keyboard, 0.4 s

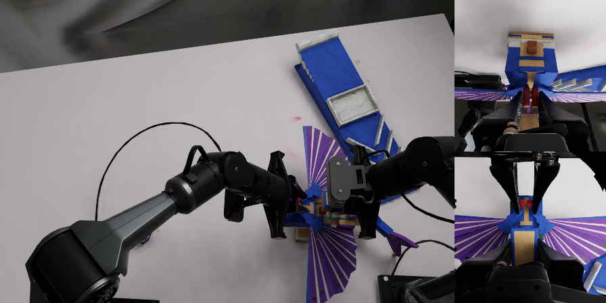R 140 671 195, -42 91 0, 6 3 100, 31. L 72 693 200, 62 78 -4, 5 1 100, 21. Camera 843, -9 91 41, 99 10 0

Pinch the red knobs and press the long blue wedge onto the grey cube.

R> d1 f10 s2 e1 x31 L> x1
